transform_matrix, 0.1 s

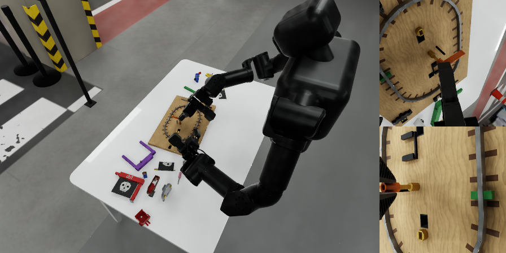R 535 4 68, 51 6 -86, -10 99 1, 12. L 433 95 85, 52 -74 -42, -45 -66 61, 100. Camera 49 745 1082, 31 -55 -78, -87 -50 0
right matrix: -0.857 -0.102 0.506 0.535 -0.084 0.995 0.058 0.004 -0.509 0.008 -0.861 0.068; gripper: 0.012
left matrix: 0.729 -0.450 0.516 0.433 0.122 -0.656 -0.745 0.095 0.673 0.606 -0.424 0.085; gripper: 0.100

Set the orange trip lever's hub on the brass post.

right matrix: -0.858 -0.102 0.503 0.535 -0.084 0.995 0.059 0.004 -0.507 0.009 -0.862 0.064; gripper: 0.000
left matrix: 0.730 -0.449 0.516 0.433 0.122 -0.657 -0.744 0.095 0.673 0.606 -0.424 0.085
